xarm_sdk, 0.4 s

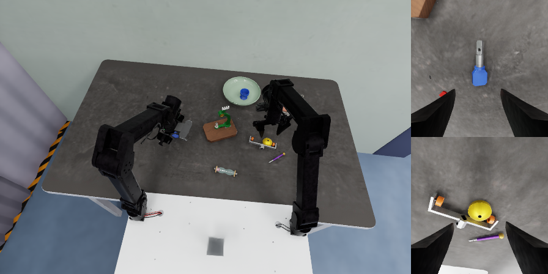R 373 -210 60, -25 -7 -97, 29 -96 -1, 74. L 349 221 64, 32 -1 -95, -88 38 -30, 61. Camera -181 40 911, 52 3 -86, 9 -100 1
right.set_servo_cartesian([373.1, -210.2, 59.8, -179.5, 15.1, 16.9])
right.set_gripper_position(720)
left.set_servo_cartesian([348.8, 221.3, 63.8, -162.6, 6.2, -111.3])
left.set_gripper_position(595)

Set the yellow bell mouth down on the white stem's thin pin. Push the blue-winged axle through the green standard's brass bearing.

right.set_servo_cartesian([369.8, -210.9, 35.8, -179.2, 15.6, 16.4])
right.set_gripper_position(532)
left.set_servo_cartesian([354.0, 219.8, 39.0, -162.8, 6.9, -111.4])
left.set_gripper_position(405)
